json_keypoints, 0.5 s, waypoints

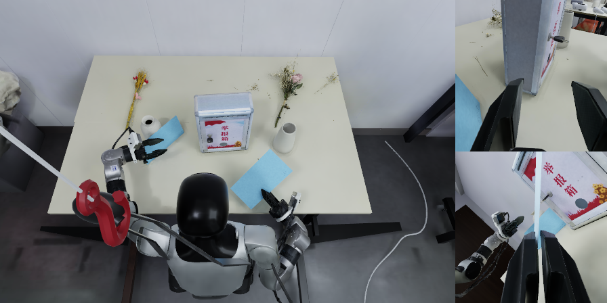R 190 -175 111, 71 64 29, 60 -33 -73, 2. L 346 176 155, 39 -91 -11, -92 -40 5, 40. Camera -137 -42 1019, 47 -1 -88, 0 -100 1
{"right": {"points": [105.4, -252.5, 76.2, 183.9, -171.9, 119.2, 196.8, -178.9, 103.4]}, "left": {"points": [298.8, 286.0, 168.7, 318.1, 164.4, 156.6, 373.4, 188.5, 153.3]}}

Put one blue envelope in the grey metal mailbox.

{"right": {"points": [199.5, -205.1, 101.1, 223.2, -91.7, 133.8, 241.8, -95.5, 127.7]}, "left": {"points": [277.5, 214.2, 170.8, 258.7, 94.6, 145.5, 318.3, 100.3, 145.1]}}
